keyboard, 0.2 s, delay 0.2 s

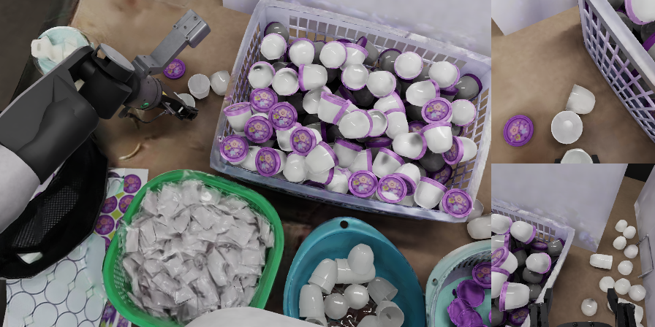R 455 679 265, 0 57 82, 100 -4 3, 70. L -121 859 421, 30 91 30, 70 0 -71, 41. Camera 900, 0 94 33, 100 0 0

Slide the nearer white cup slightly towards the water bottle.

L> z17
